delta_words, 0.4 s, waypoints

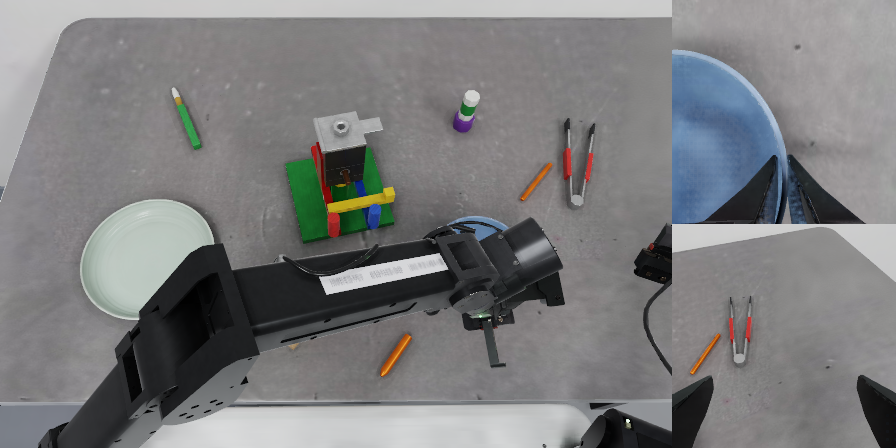R 410 487 227, 32 50 80, 93 0 -37, 84. L 213 650 218, 40 90 18, 9 16 -98, 4. Camera 713, 0 89 46, 100 0 0

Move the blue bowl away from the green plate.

R right 0 L right 1 down 15 near 2 cw 1 close 4
